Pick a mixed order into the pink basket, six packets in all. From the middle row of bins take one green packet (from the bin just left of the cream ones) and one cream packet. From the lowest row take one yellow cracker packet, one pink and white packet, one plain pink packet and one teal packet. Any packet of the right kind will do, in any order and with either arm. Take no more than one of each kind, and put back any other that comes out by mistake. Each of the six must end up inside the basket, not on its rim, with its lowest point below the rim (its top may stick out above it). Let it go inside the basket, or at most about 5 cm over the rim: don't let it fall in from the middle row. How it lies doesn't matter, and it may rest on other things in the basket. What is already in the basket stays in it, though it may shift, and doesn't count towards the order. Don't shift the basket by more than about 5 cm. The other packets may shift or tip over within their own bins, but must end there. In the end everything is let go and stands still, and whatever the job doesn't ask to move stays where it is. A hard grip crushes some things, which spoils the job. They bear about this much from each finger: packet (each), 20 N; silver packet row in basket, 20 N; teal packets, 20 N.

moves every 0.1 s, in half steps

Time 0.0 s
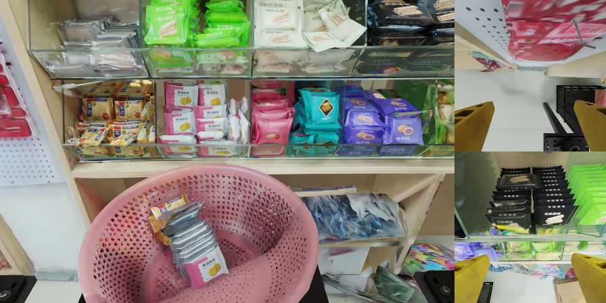C533 R636533382498556583600501501094 L354534383503590544600496502095

R486498495497500500475 L510500487503500500492
R472498487496500499475 L521500476506502502492
R433494473491502498487 L559492451515504504495
R393492463487500500500 L591474435527506508500
R359492458488498503500 L628460438532510507500
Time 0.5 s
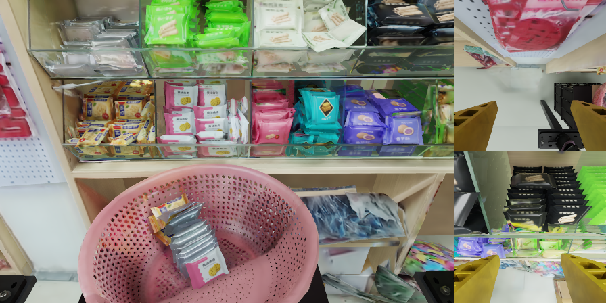C533 R625530380498558582600497504070 L364537374502589546600497501087

R351498459488500506500 L649454454534512505500
R352510467488502509500 L659460481530512500500
R361514476491506508500 L655470493522506497500
R379514482495512506500 L642474504518498496500
R397508488501518506500 L632472511516488495500
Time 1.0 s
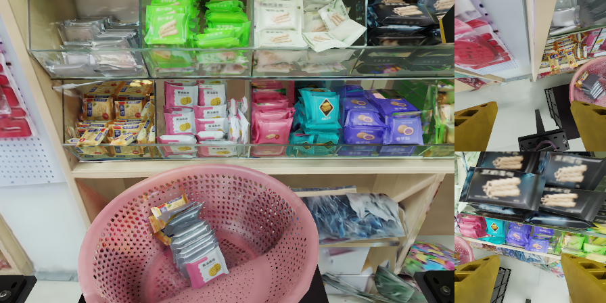C533 R587529373483560579597498523070 L401530367512581557598501478087

R406502495511526506500 L622470516519478494500
R406496499521528506500 L620466522522472494500
R400492500531528508500 L620460530530466493500
R397486508539530511500 L624450535537464490500
R402486527538532513500 L627448540545462486500
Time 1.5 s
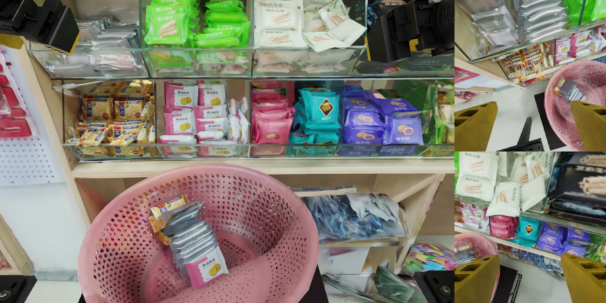C533 R558533368478553582596496529070 L434529367513577563596506473087

R405484541536530515500 L632444541551462485500
R434480548531526516500 L631442548558462483500
R458480543524520515500 L635442556560462483500
R485470526516514515500 L621452572558462483500
R497470518513510512500 L608456586554462485500
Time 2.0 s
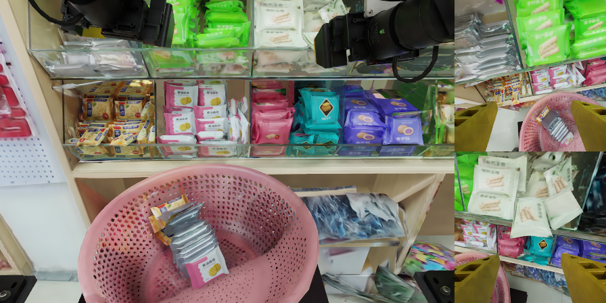C533 R545534375483543589598496520070 L465527374505558582599510487087

R503480510510508507500 L570462580544466485500
R504484508506508505500 L541462568534472488500
R505488506506506502500 L508462543524480488500
R506490505504506501500 L494460528518484489500
R505490504504504501500 L491466516513488492500
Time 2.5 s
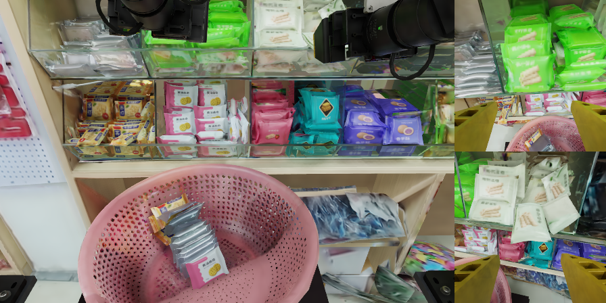C533 R545532376484540590598497518070 L474526383498547588600508498087

R503492502 L492472511512490494500
R502494501 L493476510511492496500
L493482510510492497500
L494484508507494498500
L495488506504496498500
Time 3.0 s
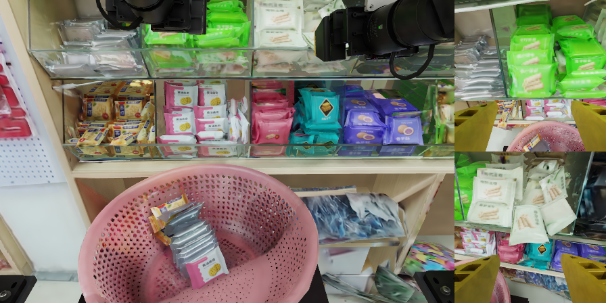C533 R546532376485539591599497517070 L473523384496543590600506502087

L498494503
hold
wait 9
R500504507 L500504507
R496508515 L498508513
R493514532 L496516532
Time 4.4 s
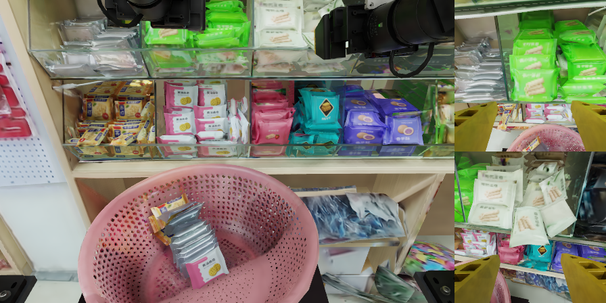C533 R545531377485538591599498517070 L472522386495542591600505504087

R489524549 L494528545
R486530549 L497534548
R482534541 L501528543498506499500
R482532531498494499500 L507518530500508497500
R484530525497494500500 L510516523500508497500
